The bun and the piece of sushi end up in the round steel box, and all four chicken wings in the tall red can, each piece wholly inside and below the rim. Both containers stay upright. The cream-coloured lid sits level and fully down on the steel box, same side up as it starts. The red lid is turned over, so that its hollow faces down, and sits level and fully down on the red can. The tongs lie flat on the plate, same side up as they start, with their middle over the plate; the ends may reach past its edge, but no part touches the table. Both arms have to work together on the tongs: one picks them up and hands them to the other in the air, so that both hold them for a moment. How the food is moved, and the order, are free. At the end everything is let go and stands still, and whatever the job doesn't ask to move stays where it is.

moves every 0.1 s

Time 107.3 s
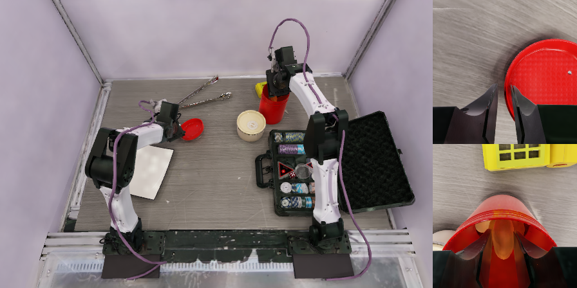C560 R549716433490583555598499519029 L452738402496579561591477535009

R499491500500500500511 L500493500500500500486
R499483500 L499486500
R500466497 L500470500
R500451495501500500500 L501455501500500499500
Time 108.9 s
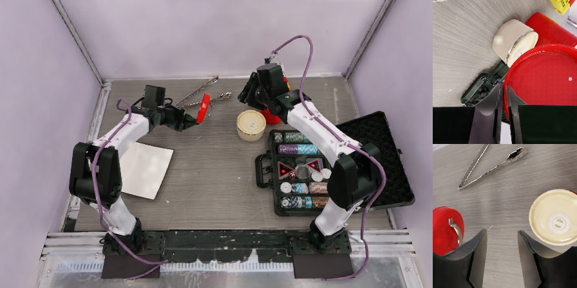C560 R515683402469556577585552496035 L476704394555571544533433566004

R450442460513518561500 L521434475481499461497
R459445459510516560500 L516439476483500466497
R472450468507512551500 L511449479487501474497
R482455476506510543500 L507455482490502479497
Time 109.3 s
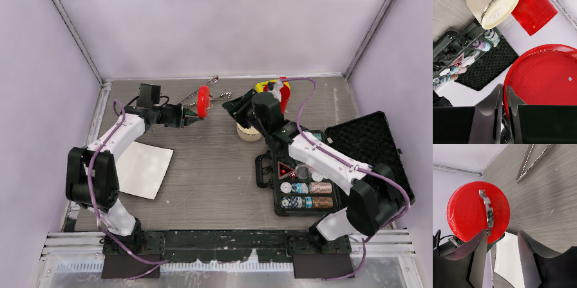C560 R502676389458535584552585490035 L480693389572560536512438578004

R490460486505508532500 L504463485493503484497
R495467490504506525500 L502468487495503487497
R497472494504505517500 L501472489498502490497
R499477496504504512500 L500474491500502492497
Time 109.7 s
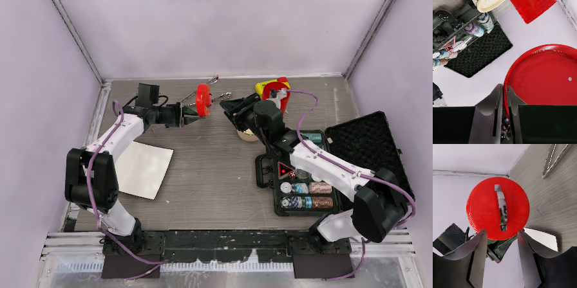C560 R500671386456525586534594490035 L481690388577556532507443582004

R500480497504503508500 L500475492501502494497
R500483497503502506500 L499477492502503495497
R501485496503502505500 L499478492503503495497
R501485496503502504500 L499478492503503495497
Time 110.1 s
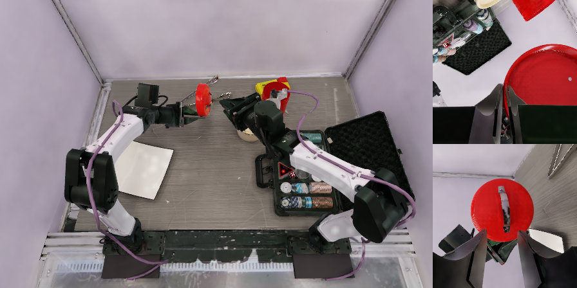C560 R500670386456523587530595490035 L482688387578554531506444582004

R501487496503502503500 L499479494503502496497
R500490498502501502500 L499485496502502497497
R500497500 L500493498
hold
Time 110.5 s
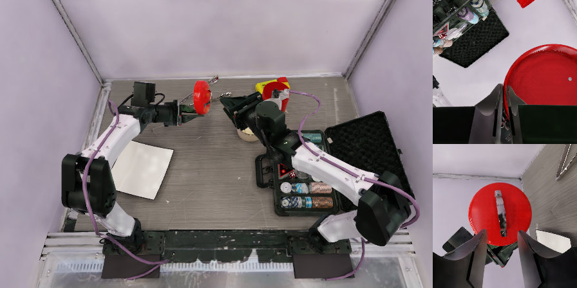C560 R500666385456519588528596492035 L481683385580551531506441581004

R500502501 L500502502
R499503501 L500502502
R499502501 L500502502
R499502501 L500503502
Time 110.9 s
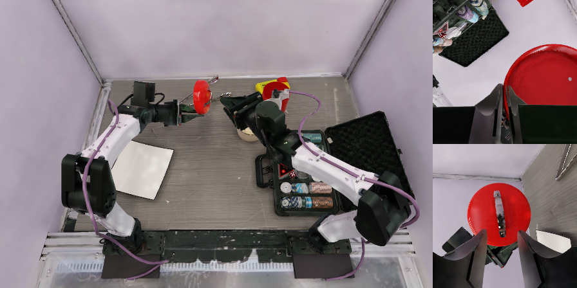C560 R500666385456519588528596492035 L481683385580551531506441581004

R500502501 L500503502
R500502501 L500503502
R499502500 L500503502
R499502500 L500504502
R500502501 L500504501
R499502500 L500504501
R499502500 L500504501
R499502500 L500503501
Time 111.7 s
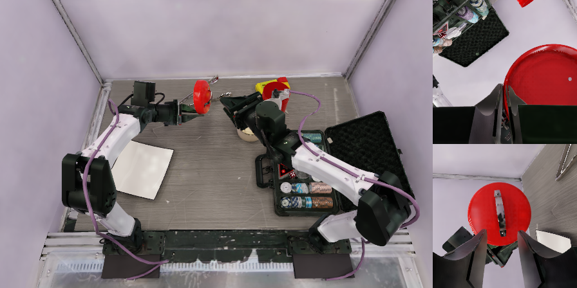C560 R500666385456519588528596492035 L481683386580551531506442581004

L500502501
hold
hold
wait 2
R496501505502499501492
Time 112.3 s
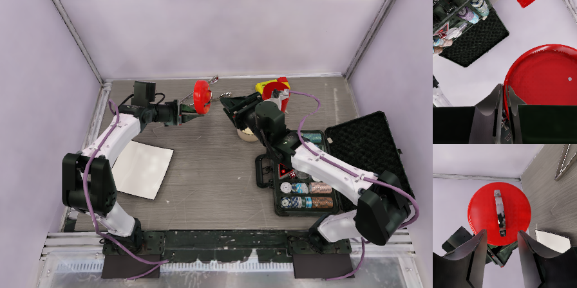C560 R500667386457520588528596492034 L481684386580551531506442581004

R492501511504499502492
R486501519509498505494
R480498525513496507500
R481492523514496507500
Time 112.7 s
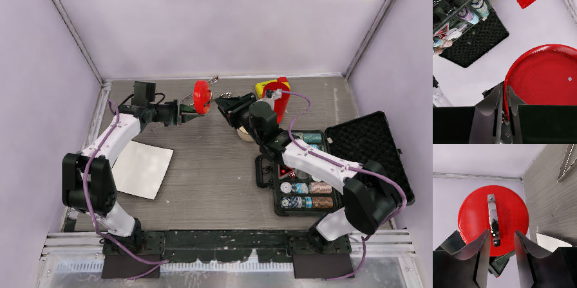C560 R495672391455517587526596495027 L481684386580551531506442581004

R484488519513497506500
R488482512511498505500
R488477509511499505500
R488477507509499504500 L502499498
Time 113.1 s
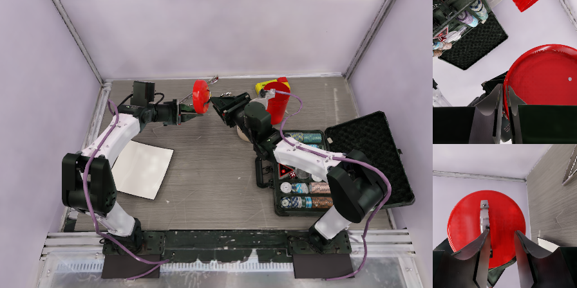C560 R492675394453513587524597499027 L480684387579552533505442581004

R488476507509499503500 L503499497
R491476505508500503500 L503498496
R493476503508500503500 L505498495
R494476502507499503500 L506498494500503499497
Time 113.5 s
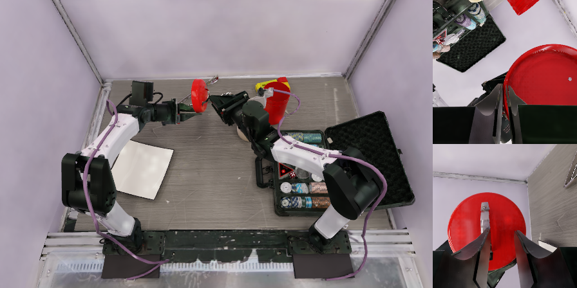C560 R491674396454512588524597499027 L479684388578552534503442581004

R494476501507499503500 L505498494500503499497
R494477501507499503500 L505498494500503499497
R494477501507499503500 L505498494500503499497
R494479500506499503500 L505498495
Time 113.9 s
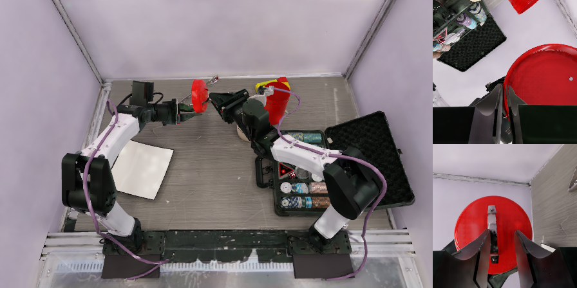C560 R491671397454508589523597503027 L480684387579552533505442581004

R494485498505498503500 L504499496
R496496497502498501474
R498505498499499499474 L492501505500496501497
R499505498499498500483 L492503505500496501497
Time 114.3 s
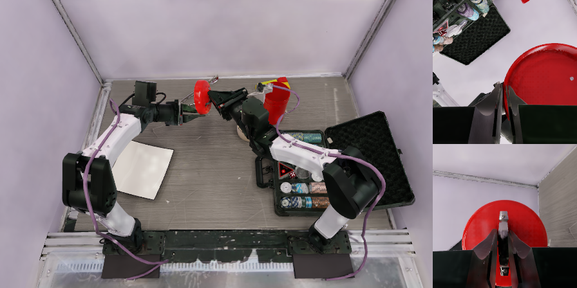C560 R490668397454505589522597506011 L483683385582550530507441580004

R499503497499498500490 L493504505499496502497
R499502497499498500490 L494504504499497502514
R499503497499498500490 L496504503499497502511
R500502498 L484506506499497501509
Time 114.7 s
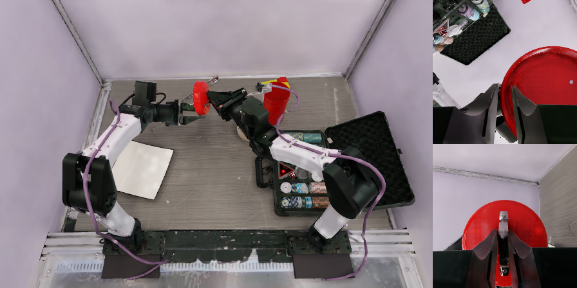C560 R488668396451504587522597507011 L482683385581550530507441581015

R503502500 L473507509500497501500
R513503506499503496490 L458510512
R521505509499504491490 L449511514501500501500
R526511523498506478490 L460512514507505503500
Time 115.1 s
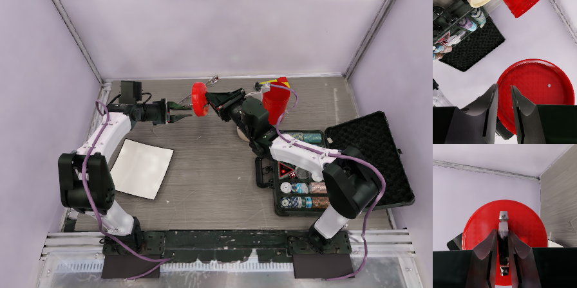C560 R488669395449506586524597507011 L469685390578552535503441581014

R530515536499507466490 L474511514513510506500
R539515549499507453490 L491511517525517511500
R544523555498505442490 L498511523535521515500
R555540549493501433490 L500516533545525520500
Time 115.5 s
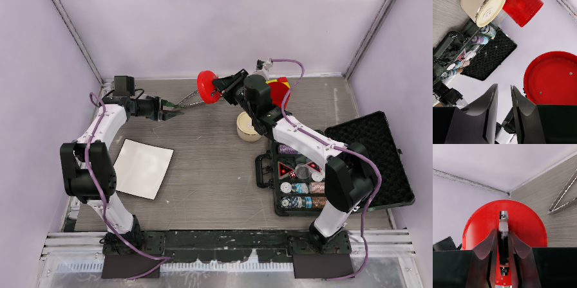C560 R495666409457518588555583510011 L464689396577553536519427566014

R565552540488498427490 L499520540552527524500
R574553524484494428490 L498523548557528527516
R580547513482491431490 L496525554560528530516
R576540501482490440490 L496526557561528532512
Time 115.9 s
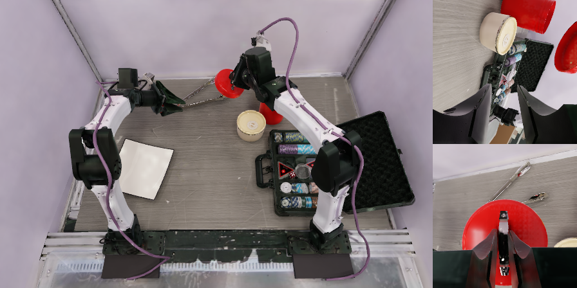C560 R509674420471546584592539511011 L463696408575552541548415519030

R570535494482489449490 L495526560561527533500
R558530489484492460490 L494525562561527534500
R548524488486494469490 L492523565561526535500
R537518490489497478490 L492521567560525536500
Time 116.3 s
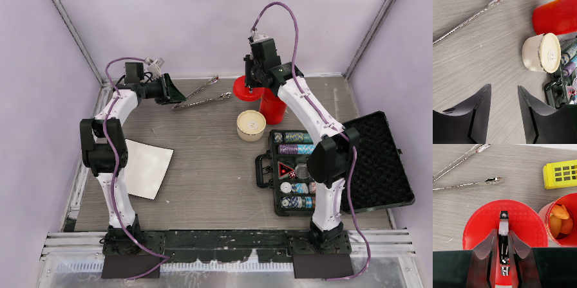C560 R521679419480563575598509519011 L461705423571550549569437464030

R530512493492499484490 L493520567559524536500
R525508496494502489490 L495525564551521532500
R523507497496503492490 L498530561545517528500
R521505499497504493490 L500531551533512520500
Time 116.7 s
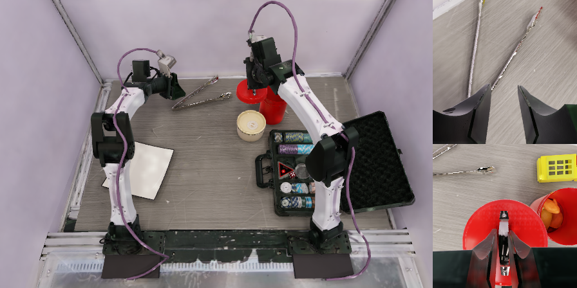C560 R523681418482567572597503522011 L459715439569547556570480431030

R521505500497504494490 L502530541523508514500
R518504500498504495490 L504519530516505508500
R513502500499504496490 L504508524512503505500
R507501500500503497490 L505499517509501503500
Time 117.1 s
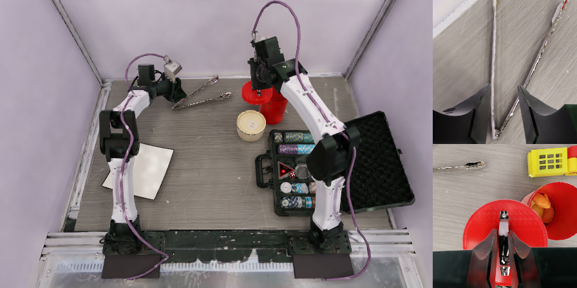C560 R527682417486569571598500520011 L459723445568546557567493426030

L505495514508501502500
L505496511506500501500
R498499501 L505498509505501501500
R497499501 L504498509505500501500
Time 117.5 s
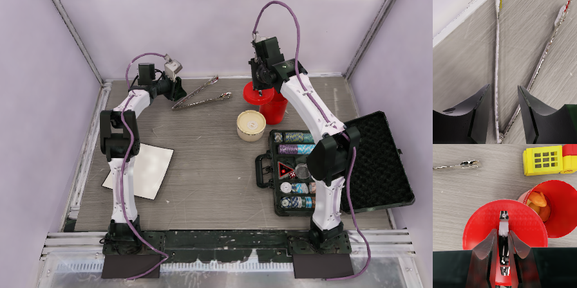C560 R528682417488570571598498518011 L459723446568545558567496426030

R497499501 L504498508504500501500
R498499501 L504499507504500500500
L503500505
L501500503
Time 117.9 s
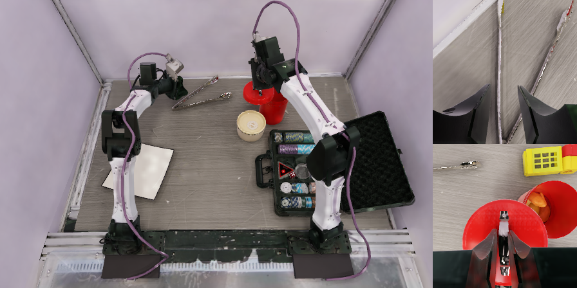C560 R528682418488569571598498518011 L460722448568543559567499425030

hold
hold
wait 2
R503500502501500501490
R508501504503500501490
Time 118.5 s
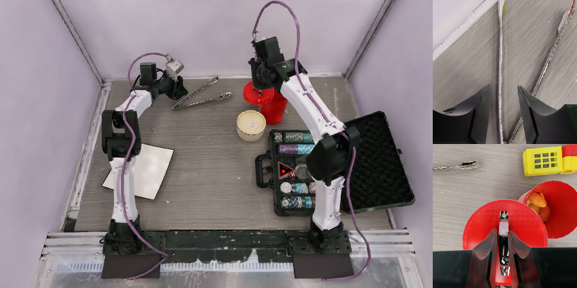C560 R528682418488569571598498518011 L460722449568543560567499425030

R519504508506499502490
R530507511509499503490
R543505513513499503490
R547492517518499505490
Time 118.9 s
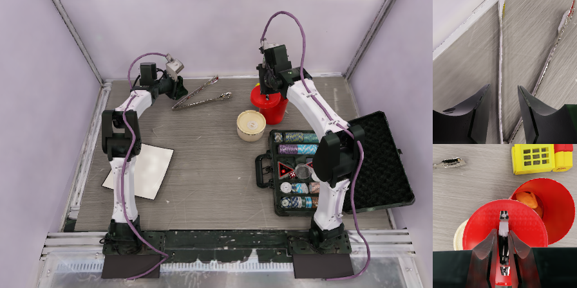C560 R538691420490568572599497516011 L460722449568543560567499425030

R540483519521498506490
R531481519521496505490
R516488516515496504490
R504496511510495503490
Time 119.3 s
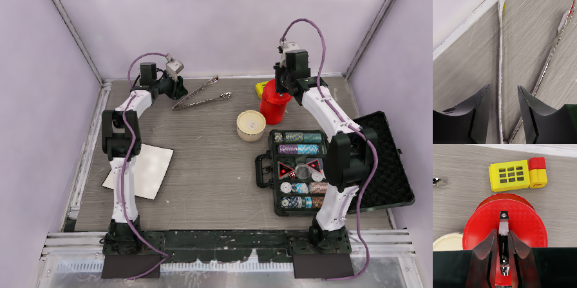C560 R550691426489558581599498514011 L460722449568543560567499425030

R497501507505495502490
R496508504502496501490
R497514501499497500490
R498519500497498500490
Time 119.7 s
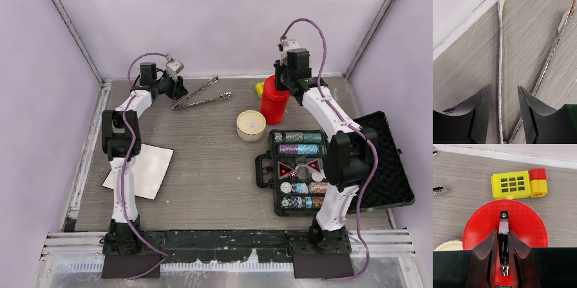C560 R549690428487554583599498516011 L460722449568543560567499425030

R499522499496498500490
R499521499496498500490
R499516498497498500490
R499513498
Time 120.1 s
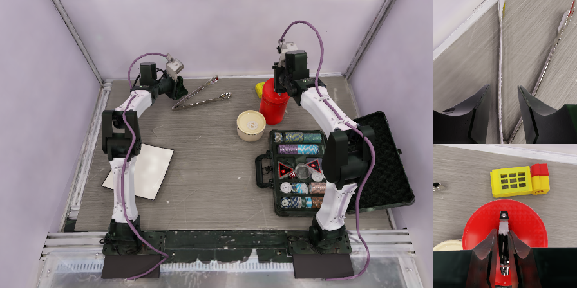C560 R549693428488557582599498516011 L460722449568543560567499425030

R499511500
R498510502
R498510504
R498508506
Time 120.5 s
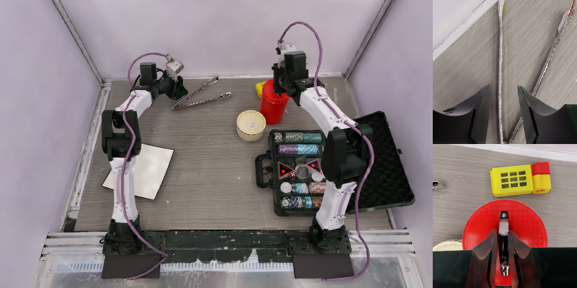C560 R548695429488557581599498516011 L460722449568543560567499425030

R498507505498498501490
R498508504496498500490
R498509502495498500490
R499510499493498500490
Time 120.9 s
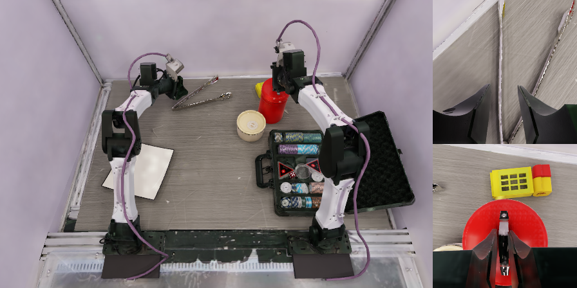C560 R548696431488559580599498517011 L460722449568543560567499425030

R499510497493498500490
R499509497493498500490
R499508497493498500490
R500509497493499500490
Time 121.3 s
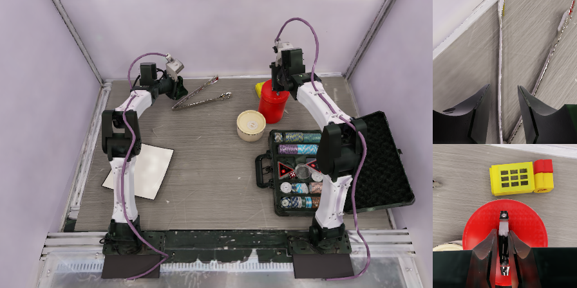C560 R548698432488562577599497517011 L460723448568543560567499425030

R500510497493499500490
R500511496493499500490
R500510495494499500490
R500510494494499501490
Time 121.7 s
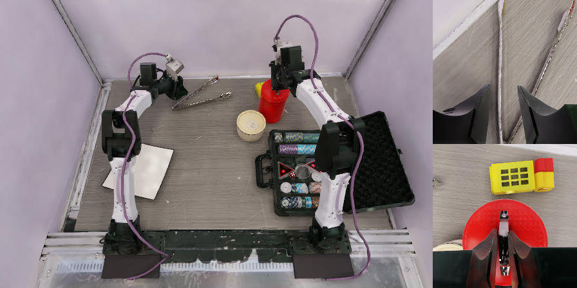C560 R548698432489564576598497517011 L460723448568543560567499425030

R500510494495499501490
R500510494495499501490
R500509495496499501490
R500509495496499501490
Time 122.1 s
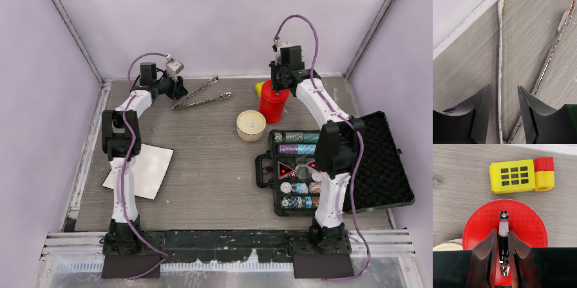C560 R548698432488565575598498517011 L460723448568543560567499425030

R500509495496499501490
R500509495496499500490
R500509495496499500490
R500508495497499500490
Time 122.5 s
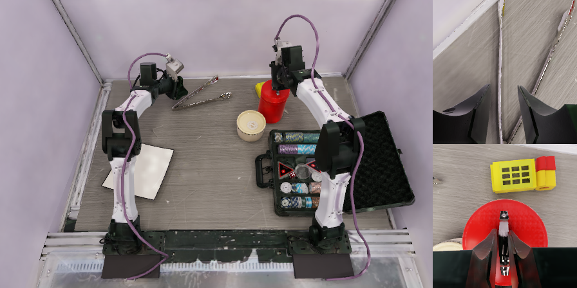C560 R548698432487565575598499518011 L460723448568543560567499425030

R500508495497499500490
R500507496497500499490
R500507496
R500507496
R500507496
R500506496
R500506496
R501506497
R502506497
R502506497
R502506497
R502506497
R502505497
R501505498
R501504498
R501504498
R501505498
R501504498
R500504498
R501504498
R501504498
R501504498
R500504498
R500504498
R501504499499500500530 L504504503
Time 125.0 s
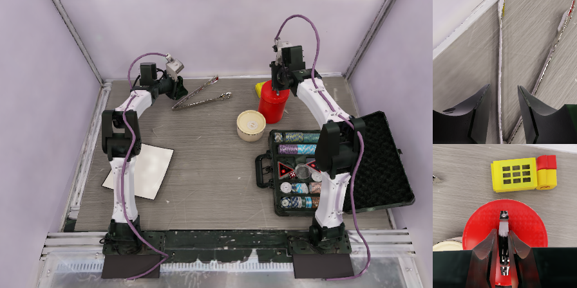C560 R548698432487566574598499518012 L460723448568543560567499425030

R501504499499500500530 L507508506
R502494494499500500527 L513515511500501500500
R506484489 L519523516
R509469482 L519535514
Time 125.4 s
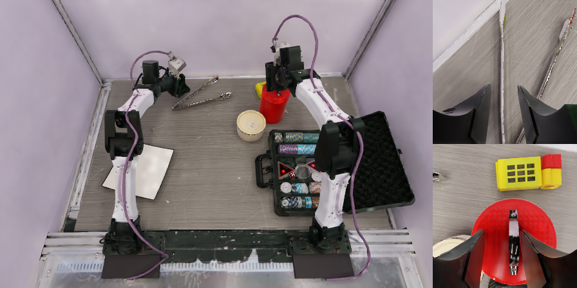C560 R546698430486567573598499520040 L464723452569541560565500424030

R511455474 L516542510497500501500
R512447466 L508539507497499501500
R512438463505501502500 L503531509
R510436470511501503500 L500522509
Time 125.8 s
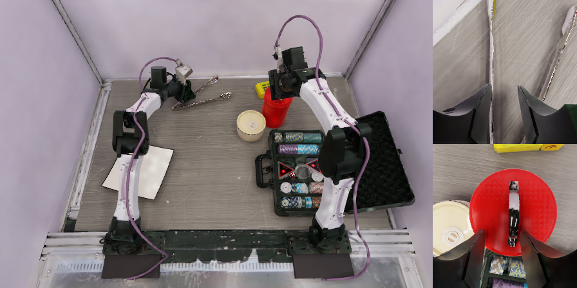C560 R550699415489579560598498520040 L468733452570544557564497423030

R507432481517501504500 L499518508503498501500
R504432497521501505500 L498518507502498501500
R501433509524501506500 L498519506
R499436519525501506500 L498518504
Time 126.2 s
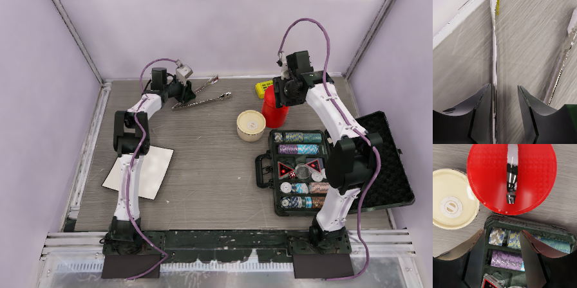C560 R552697405490582556598498520040 L468735453569543557565498424030

R498439523525501506500 L498516503
R497438526525501506500 L498514503
R497438527526501506500 L498513503
R497438527526501506500 L498513503
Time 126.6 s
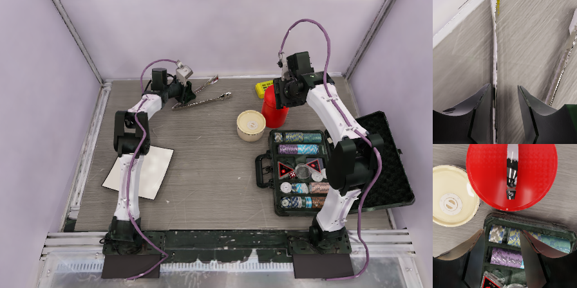C560 R552696404490582556598498520040 L468735453569543558565498424030

R497439527525501506500 L498513502
R497446527523501506500 L498513502
R496458527520501505500 L499510501
R494471526516501504500 L499506500
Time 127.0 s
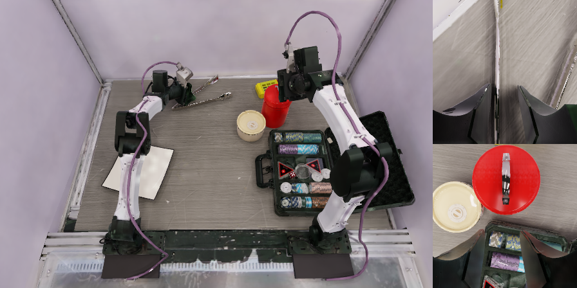C560 R553685407488574567598498519040 L467739454568544559566499425030

R494482521511500503500
R495488516508500502500 L501498500
R496492512506500502500
R496498508503500501500
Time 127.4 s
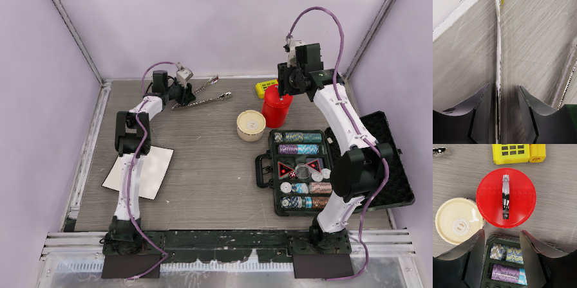C560 R552681411487567573598499519040 L467739454568544559566499425030

R497502504
R498505501
R499506500
R499506500
R499506500
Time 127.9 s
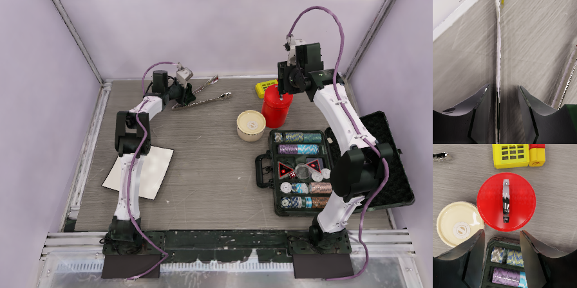C560 R552680412487566574598499518040 L467739454568544559566499425030

R499505499
R500503499
R501501499
hold
hold
R500501498
R500502498
R500502498
R500502498 L500498500
R500502498
R500502499
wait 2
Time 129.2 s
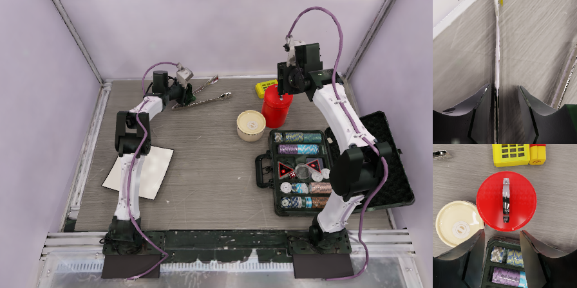C560 R552681412487567573598499518040 L467739454568544559566499425030

R501504498501499501500 L500499500500500500470
R503506497503498501500 L500498500500500500470
R505513494506496502500 L500499500500500500481
R507515491510493503500 L500499500500500500495
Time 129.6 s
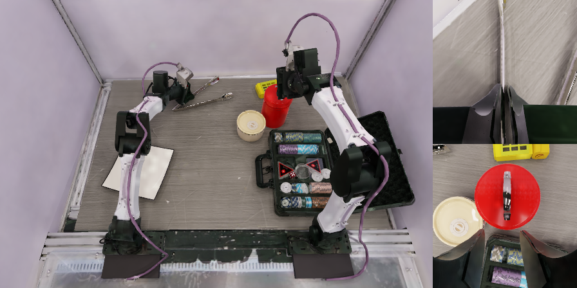C560 R552688410486569571598500519040 L467739454568544559566499425007

R511512491517491504500 L500499500500500500494
R512506494523489506500 L500498500500500500494
R511508496526487506500 L499490499
R508512499528485506500 L499481498
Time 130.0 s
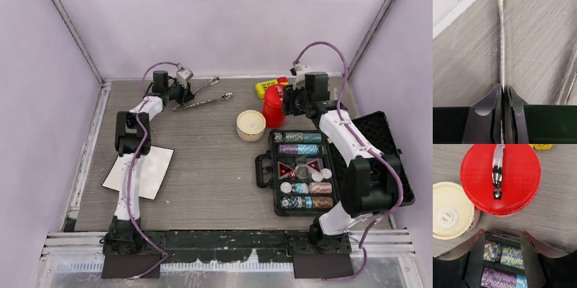C560 R557698404479561576597503525040 L467739454568544559566499425007

R504521503527485505500 L498470494
R501529507525486504500 L497458490
R496532512521489503500 L492444483502502501494
R493535517518491501500 L488431481505503503494
